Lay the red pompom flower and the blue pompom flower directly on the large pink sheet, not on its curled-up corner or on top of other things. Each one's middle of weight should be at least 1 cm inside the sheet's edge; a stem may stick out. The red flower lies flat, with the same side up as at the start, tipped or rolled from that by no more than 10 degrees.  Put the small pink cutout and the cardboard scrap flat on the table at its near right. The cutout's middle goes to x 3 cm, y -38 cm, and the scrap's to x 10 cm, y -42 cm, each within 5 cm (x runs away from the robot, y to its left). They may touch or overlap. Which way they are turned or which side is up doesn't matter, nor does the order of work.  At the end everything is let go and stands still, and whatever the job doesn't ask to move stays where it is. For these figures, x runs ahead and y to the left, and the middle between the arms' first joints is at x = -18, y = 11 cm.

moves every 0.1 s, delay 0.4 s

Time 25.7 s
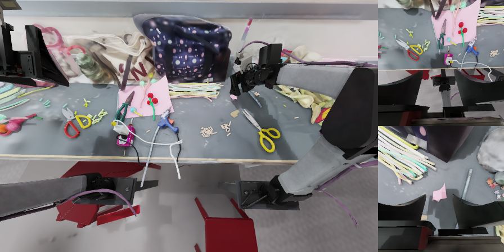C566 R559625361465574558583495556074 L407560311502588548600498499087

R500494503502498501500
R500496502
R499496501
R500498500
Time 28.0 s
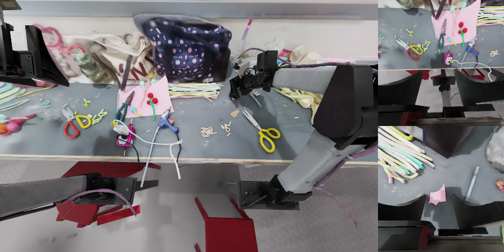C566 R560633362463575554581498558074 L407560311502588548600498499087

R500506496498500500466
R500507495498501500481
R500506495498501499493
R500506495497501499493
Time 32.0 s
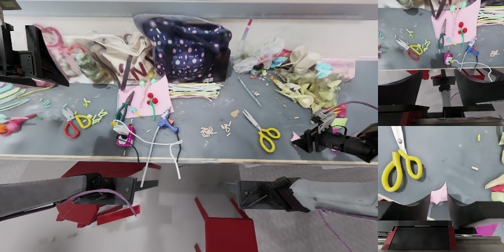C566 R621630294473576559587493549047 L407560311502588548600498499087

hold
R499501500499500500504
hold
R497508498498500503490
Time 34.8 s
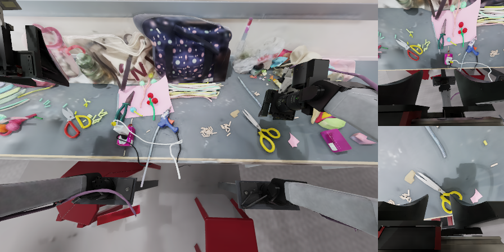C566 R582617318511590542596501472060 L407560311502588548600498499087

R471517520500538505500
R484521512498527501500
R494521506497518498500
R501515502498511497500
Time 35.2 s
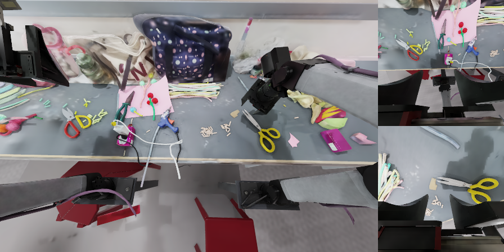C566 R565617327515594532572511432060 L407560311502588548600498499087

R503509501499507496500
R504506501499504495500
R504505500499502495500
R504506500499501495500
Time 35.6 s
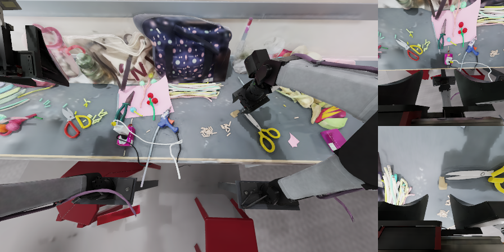C566 R558622331517595525552513416060 L407560311502588548600498499087

R504506499499501495500
R504506499499501495500
R503504499499501497500
R502502499
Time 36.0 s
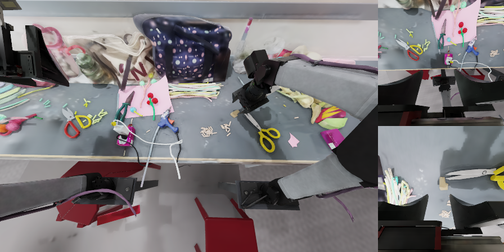C566 R558622332517595525549513414060 L407560311502588548600498499087

hold
hold
hold
hold
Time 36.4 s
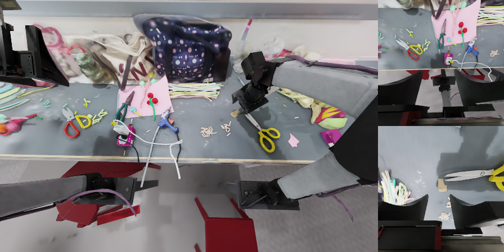C566 R558624331521595524549511413060 L407560311502588548600498499087

R499509500497500500500
R498519500495499499500
R498526499494499499500
R498527498494499499500
R499521499495499499500
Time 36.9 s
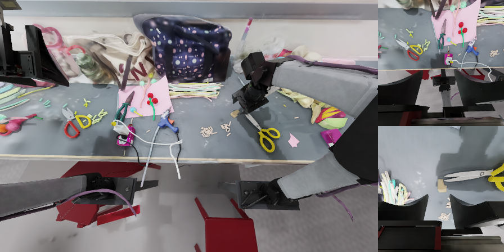C566 R559624331522595523549510413060 L407560311502588548600498499087

R499517498496499499500
R499513499497500499500
R499511499498500500500
R500507501
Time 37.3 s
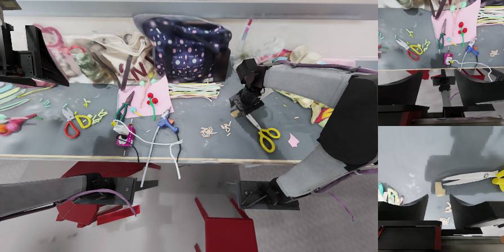C566 R559632330523596516549503413060 L407560311502588548600498499087

R500507499
R500507499
R500507499
R500507499
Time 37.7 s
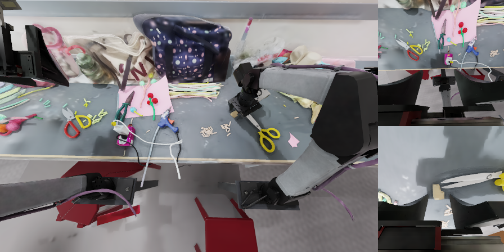C566 R558636330524596513549499413060 L407560311502588548600498499087

R500507499
R500507499
R500507499
R500506498498500500462
R500507498499500500462
R500506498499500500479
R500506497498500500492
R500506497498500500492
R500506497498500500492
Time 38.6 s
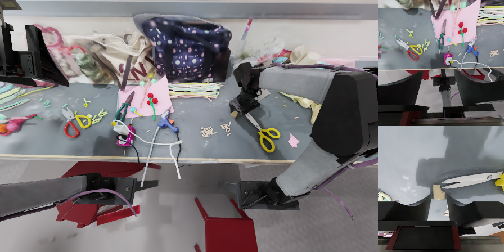C566 R558636330524596513549499413037 L407560311502588548600498499087

R496494500502500501490
R492483502505500502490
R484461507512500503490
R477439512519500505490
R501433508520500504490
R531436502519501502490
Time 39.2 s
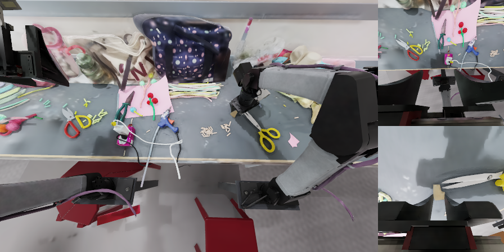C566 R558636330525596513549499413031 L407560311502588548600498499087

R559458490511502499490
R577480478503501496490
R580492473499498494490
R576493472499496495490
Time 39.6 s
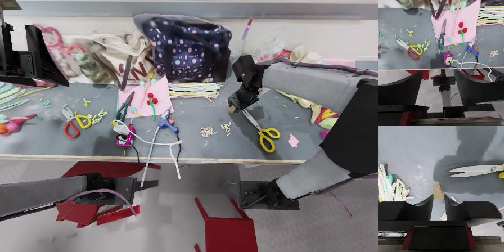C566 R554624333521594526550513415031 L407560311502588548600498499087

R573490473499494495490
R572490473500493496490
R571491473499493496490
R570492472499492496490
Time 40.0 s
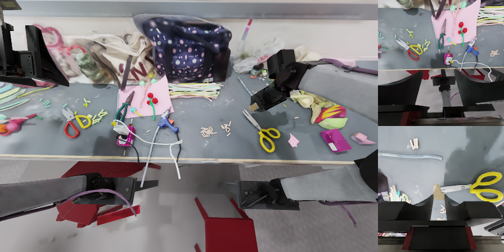C566 R578619329526592529545515412031 L407560311502588548600498499087

R568491474499492495490
R566493475499492495490
R557500477498492497490
R551508482496492500490
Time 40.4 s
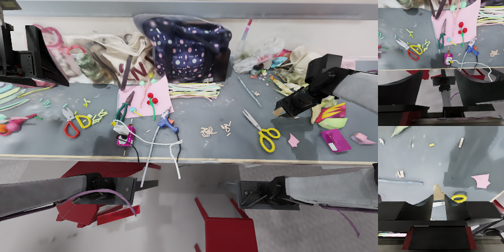C566 R605619322531591526543511410031 L407560311502588548600498499087

R532516488495492503490
R518520494495492505490
R506515498496494504490
R503509500498495504490
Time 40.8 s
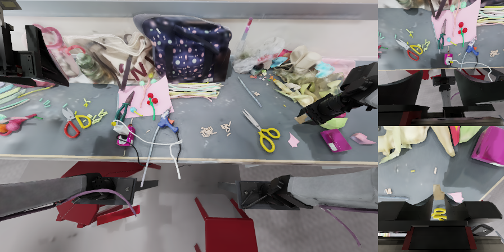C566 R629622312534591522544505410031 L407560311502588548600498499087

R504499502501497502490
R505493503503498500490
R504490503504499500490
R504490503504499500490
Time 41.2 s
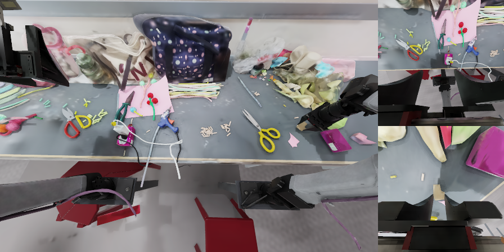C566 R632631309528595515548499413031 L407560311502588548600498499087

R504490503504499500490
R504490503504499500490
R504490503504499499490
R503491503503499499490
R502492502
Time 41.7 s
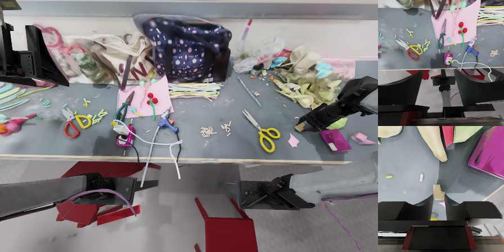C566 R632632310527595514549499413031 L407560311502588548600498499087

R502492502
R501493501
R501494501
R500497500
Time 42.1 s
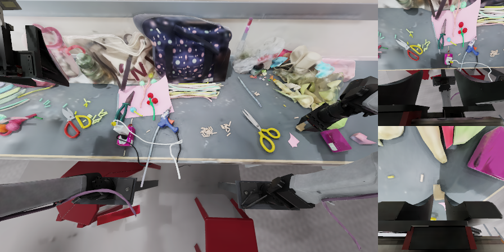C566 R633631310526595516550501413031 L407560311502588548600498499087

hold
hold
hold
R499508498498501502490
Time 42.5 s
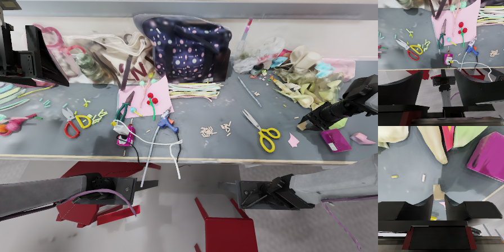C566 R634629310527594518550502414031 L407560311502588548600498499087

R497515496496501503490
R496519495495500504490
R495524494493500505490
R496524494494500505490
R496521495494501504490
R497515495496501503514
R497514496496500503513
R498504498499500501509
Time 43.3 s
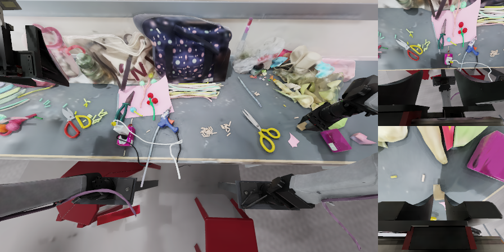C566 R633631310526595517550501414031 L407560311502588548600498499087

R500494500501500499500
R503474503506500495500
R505456506511500491500
R505444507514500489522
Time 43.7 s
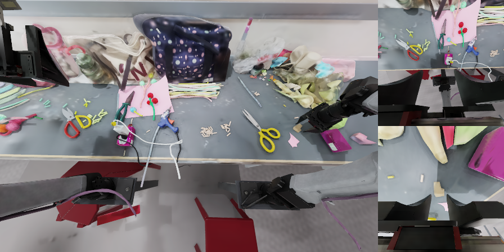C566 R633632310526595516550501414043 L407560311502588548600498499087

R504444505514500489522
R501457502510500492528
R500466500508500494517
R500476500506500495516
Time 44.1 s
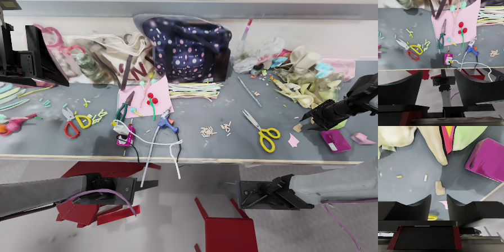C566 R634624311531592523550504414048 L407560311502588548600498499087

R500480500505500496508
R500488499503501498500
R500494499
R500497499
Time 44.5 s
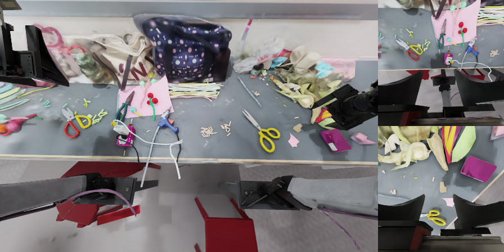C566 R636609313540585534551510415082 L407560311502588548600498499087

R499497499
R500497499
R500497499
R500497499
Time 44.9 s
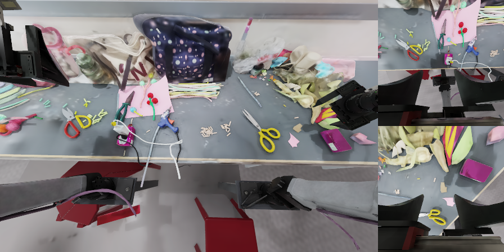C566 R636606313542583536551511415087 L407560311502588548600498499087

R499498500
hold
hold
hold
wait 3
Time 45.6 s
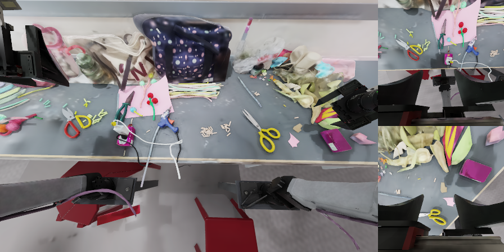C566 R636605313542583537551512415087 L407560311502588548600498499087

hold
hold
hold
hold
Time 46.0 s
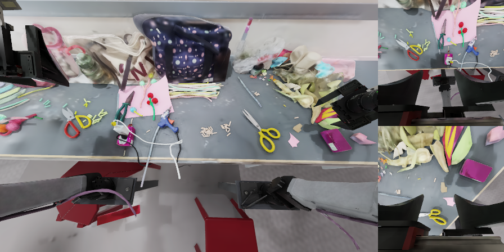C566 R636605313542583537551512415087 L407560311502588548600498499087

hold
hold
hold
hold
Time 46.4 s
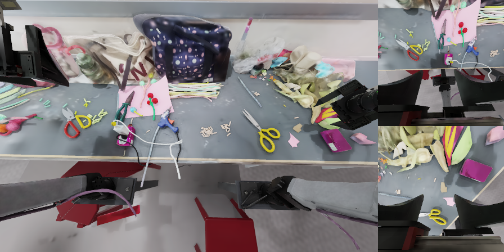C566 R636605313542583537551512415087 L407560311502588548600498499087

done
